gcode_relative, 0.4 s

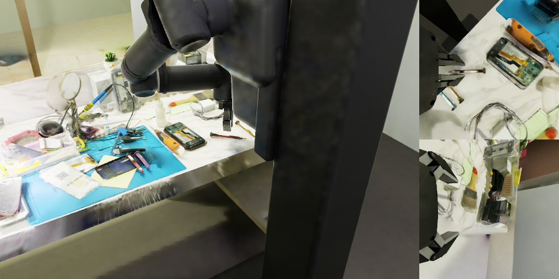R 457 -219 109, 80 13 -59, 17 -99 0, 107. L 242 -66 52, 0 0 -100, 72 -70 0, 21. Camera -776 635 807, 71 -44 -55, -52 -85 0

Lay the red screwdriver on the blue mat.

T2 G91 G1 X-0.2 Y-5.8 Z-10.8 A-0.1 B-0.1 C1.7 S21.2
